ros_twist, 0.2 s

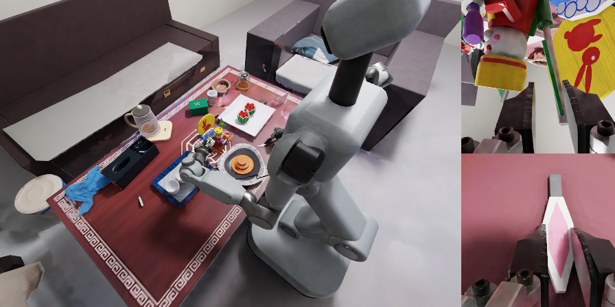R 273 -193 9, 49 59 -64, 78 -63 1, 18. L 485 97 156, 46 -79 -40, 79 57 -21, 17. Camera -49 535 1035, 36 -43 -83, -76 -65 0

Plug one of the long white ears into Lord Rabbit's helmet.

right_twist: {linear: {x: 0.002, y: -0.002, z: 0.000}, angular: {x: -0.02, y: 0.01, z: 0.00}}
right_gripper: {position: 0.006}
left_twist: {linear: {x: 0.000, y: 0.000, z: 0.000}, angular: {x: 0.00, y: 0.00, z: 0.00}}
left_gripper: {position: 0.018}
